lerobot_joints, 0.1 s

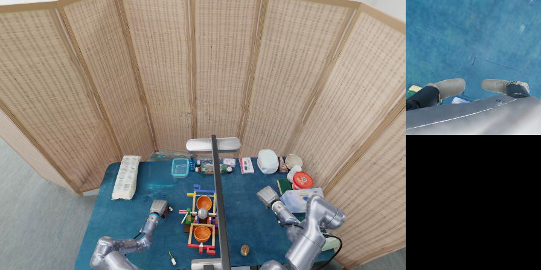R joints 61 -45 -22 -117 -52 58 -31, 398 -330 185, 0 0 -100, 91 42 0, 21, tips -11 100 116, -23 126 134, -28 81 85, -45 83 78, -63 85 72. L joints -36 -91 -17 -79 46 47 41, 447 228 7, 5 -35 -93, 99 -9 8, 17, tips -5 94 116, 14 115 144, 16 84 79, 34 90 74, 51 88 66. Camera -97 30 1247, 69 -3 -72, -4 -100 0
{"right_j1.pos": 61.1, "right_j2.pos": -45.2, "right_j3.pos": -21.6, "right_j4.pos": -116.7, "right_j5.pos": -52.4, "right_j6.pos": 58.1, "right_j7.pos": -31.4, "right_grip.pos": 20, "right_thumb_x.pos": -10.7, "right_thumb_y.pos": 100.3, "right_thumb_z.pos": 115.6, "right_index_x.pos": -23.3, "right_index_y.pos": 126.4, "right_index_z.pos": 133.6, "right_middle_x.pos": -28.2, "right_middle_y.pos": 81.5, "right_middle_z.pos": 85.3, "right_ring_x.pos": -45.1, "right_ring_y.pos": 82.5, "right_ring_z.pos": 77.8, "right_little_x.pos": -63.1, "right_little_y.pos": 85.3, "right_little_z.pos": 72.5, "left_j1.pos": -35.5, "left_j2.pos": -91.4, "left_j3.pos": -16.7, "left_j4.pos": -78.8, "left_j5.pos": 46.2, "left_j6.pos": 47.3, "left_j7.pos": 40.8, "left_grip.pos": 17, "left_thumb_x.pos": -5.4, "left_thumb_y.pos": 94.0, "left_thumb_z.pos": 116.3, "left_index_x.pos": 14.4, "left_index_y.pos": 115.1, "left_index_z.pos": 144.5, "left_middle_x.pos": 16.3, "left_middle_y.pos": 84.2, "left_middle_z.pos": 79.4, "left_ring_x.pos": 34.2, "left_ring_y.pos": 89.6, "left_ring_z.pos": 73.7, "left_little_x.pos": 51.5, "left_little_y.pos": 87.6, "left_little_z.pos": 66.3}

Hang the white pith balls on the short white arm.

{"right_j1.pos": 61.1, "right_j2.pos": -45.2, "right_j3.pos": -21.6, "right_j4.pos": -116.7, "right_j5.pos": -52.4, "right_j6.pos": 58.1, "right_j7.pos": -31.4, "right_grip.pos": 26, "right_thumb_x.pos": -10.7, "right_thumb_y.pos": 100.3, "right_thumb_z.pos": 115.5, "right_index_x.pos": -23.3, "right_index_y.pos": 125.6, "right_index_z.pos": 133.4, "right_middle_x.pos": -28.2, "right_middle_y.pos": 81.5, "right_middle_z.pos": 85.3, "right_ring_x.pos": -45.1, "right_ring_y.pos": 82.5, "right_ring_z.pos": 77.8, "right_little_x.pos": -63.2, "right_little_y.pos": 85.3, "right_little_z.pos": 72.5, "left_j1.pos": -35.8, "left_j2.pos": -89.5, "left_j3.pos": -17.0, "left_j4.pos": -81.8, "left_j5.pos": 44.4, "left_j6.pos": 47.7, "left_j7.pos": 42.4, "left_grip.pos": 14, "left_thumb_x.pos": -5.4, "left_thumb_y.pos": 93.9, "left_thumb_z.pos": 116.3, "left_index_x.pos": 14.4, "left_index_y.pos": 115.2, "left_index_z.pos": 144.5, "left_middle_x.pos": 16.3, "left_middle_y.pos": 84.2, "left_middle_z.pos": 79.4, "left_ring_x.pos": 34.1, "left_ring_y.pos": 89.6, "left_ring_z.pos": 73.7, "left_little_x.pos": 51.5, "left_little_y.pos": 87.6, "left_little_z.pos": 66.3}
